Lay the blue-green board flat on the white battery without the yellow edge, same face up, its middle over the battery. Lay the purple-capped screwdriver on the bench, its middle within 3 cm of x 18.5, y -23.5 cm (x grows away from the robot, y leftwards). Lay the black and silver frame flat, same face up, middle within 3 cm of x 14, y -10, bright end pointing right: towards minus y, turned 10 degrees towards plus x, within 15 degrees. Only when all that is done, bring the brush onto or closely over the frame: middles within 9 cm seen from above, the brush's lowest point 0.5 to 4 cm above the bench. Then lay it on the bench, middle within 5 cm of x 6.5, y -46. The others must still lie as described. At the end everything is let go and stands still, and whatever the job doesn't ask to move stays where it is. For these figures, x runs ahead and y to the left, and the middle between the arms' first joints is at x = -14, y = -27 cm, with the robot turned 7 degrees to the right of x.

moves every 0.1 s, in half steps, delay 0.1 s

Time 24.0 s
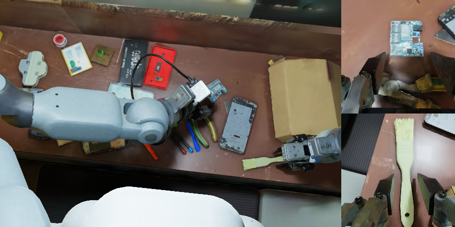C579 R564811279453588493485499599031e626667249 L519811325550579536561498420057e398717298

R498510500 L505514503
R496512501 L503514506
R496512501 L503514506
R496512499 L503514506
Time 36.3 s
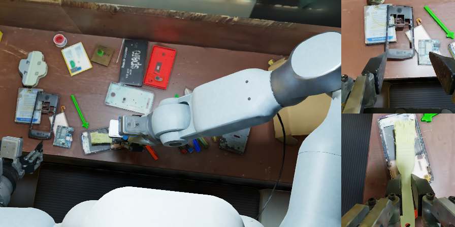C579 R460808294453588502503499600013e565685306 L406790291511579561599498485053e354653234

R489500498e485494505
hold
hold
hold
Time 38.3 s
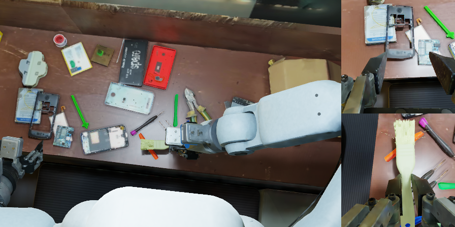C579 R495803288453588502503499600013e593670294 L406790291511579561599498485053e354653234

R570498481e561488452
R571500478
R569498479
R572498480
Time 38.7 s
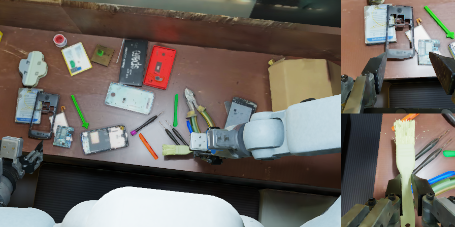C579 R511803285453588502502499600013e604666284 L406790291511579561599498485053e354653234

R572498480
R572500480
R572500480
R570502481e541486443
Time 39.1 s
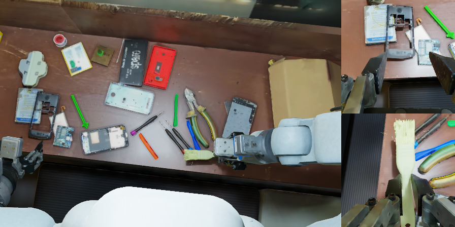C579 R525803281453588501502499600013e612662275 L406790291511579561599498485053e354653234

R564504483e536492446
R543504491
R524518496
R514528498
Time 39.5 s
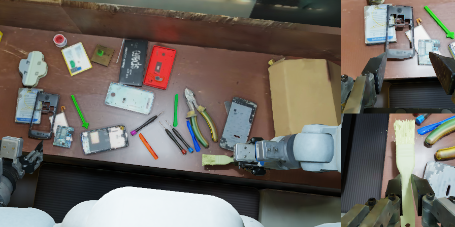C579 R534804279453588502502499600013e616661268 L406790291511579561599498485053e354653234

R511532494
R508524497
R504516497
R500514500
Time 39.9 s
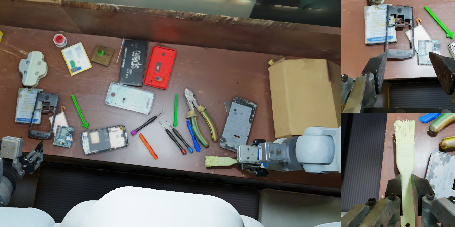C579 R536809278453588501502500600013e616664269 L406790291511579561599498485053e354653234

R498514500
R498514500
R498512498
R498512498
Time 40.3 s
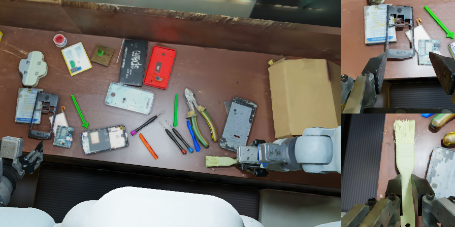C579 R537812278453589501502500600013e616666271 L406790291511579561599498485053e354653234

R498510498
R498506500
R496502501
hold
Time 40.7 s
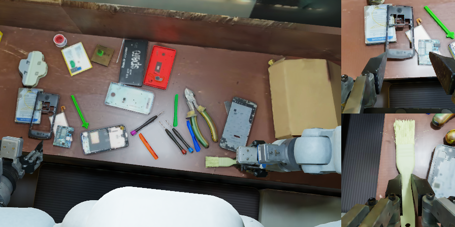C579 R537813278453589501502500600013e615667271 L406790291511579561599498485053e354653234

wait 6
R500500500500498500518
R500500500500498500518
R500500500500498500515
R500500500500500500505
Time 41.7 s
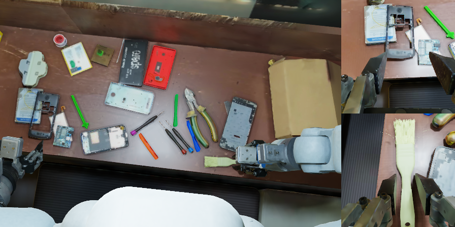C579 R536813278453588501501500600029e615667271 L406790291511579561599498485053e354653234

hold
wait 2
R502480500
R502462500
R510446498
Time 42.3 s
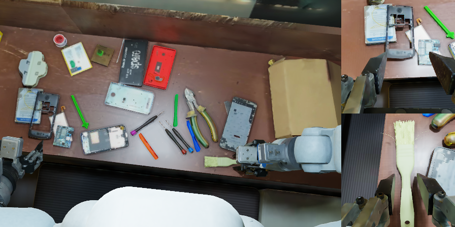C579 R536810279453588501501499600030e616664269 L406790291511579561599498485053e354653234

R518442499
R526442500
R529444501
R531444501e523458429
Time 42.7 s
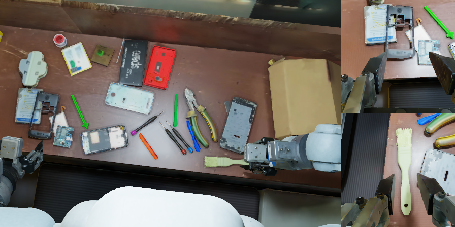C579 R541799278453588501501500600030e620655260 L406790291511579561599498485053e354653234

R531444501e520460426
R519466503
R505488503
hold
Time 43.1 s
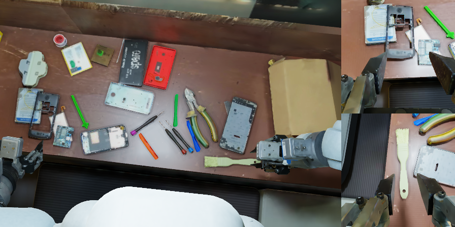C579 R545792279453588501502499600030e622650251 L406790291511579561599498485053e354653234

hold
hold
hold
hold
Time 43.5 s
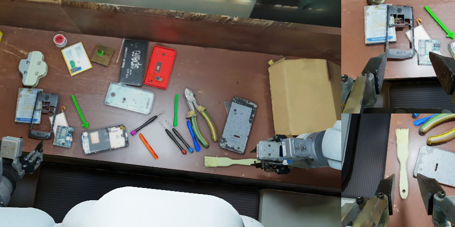C579 R545792279453588501502499600030e622650251 L406790291511579561599498485053e354653234

hold
hold
hold
hold
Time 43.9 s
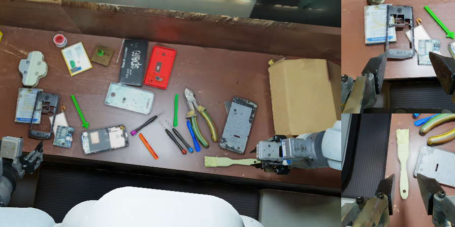C579 R545792279453588501502499600030e622650251 L406790291511579561599498485053e354653234

hold
hold
hold
hold
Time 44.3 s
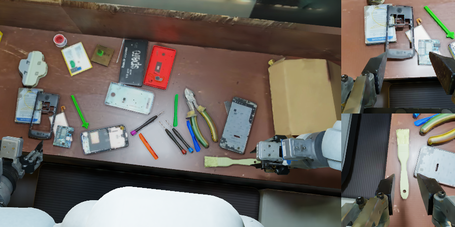C579 R545792278453588501502499600030e622650251 L406790291511579561599498485053e354653234

done
